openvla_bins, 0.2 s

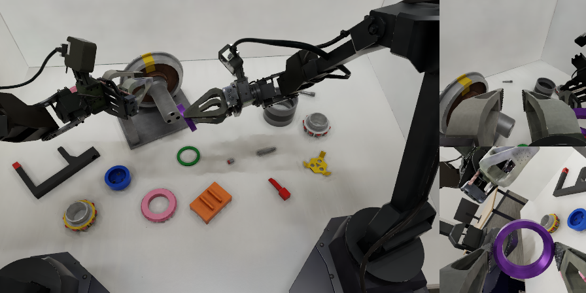R -57 -62 633, -95 31 -4, -2 6 100, 61. L -158 -139 648, 62 -47 63, 79 40 -47, 24. Camera 715, -1 -56 -83

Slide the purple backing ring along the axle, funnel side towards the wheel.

131 124 118 127 124 146 77 140 140 120 126 150 136 87
